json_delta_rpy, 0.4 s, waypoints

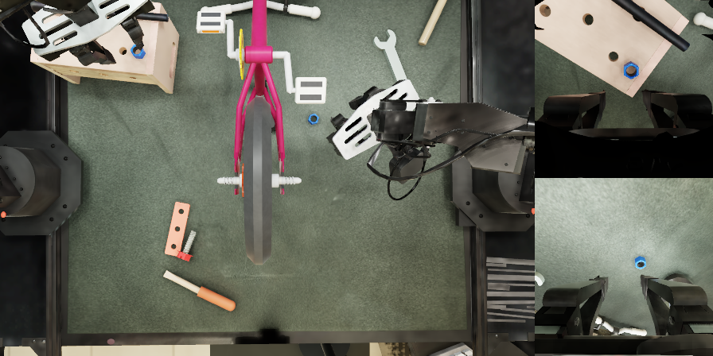R 120 -139 87, 24 22 -95, -62 79 3, 36. L 195 217 189, 5 0 -100, 46 -89 2, 36. Camera -4 5 704, 1 -1 -100, -1 -100 1

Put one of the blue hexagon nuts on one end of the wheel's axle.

{"right": {"position": {"x": 6.4, "y": -5.7, "z": -30.0}, "rotation": {"roll": -1.0, "pitch": -2.0, "yaw": 3.9}}, "left": {"position": {"x": 11.4, "y": 0.2, "z": -12.1}, "rotation": {"roll": 0.4, "pitch": 3.8, "yaw": 1.4}, "grip": 0.62}}
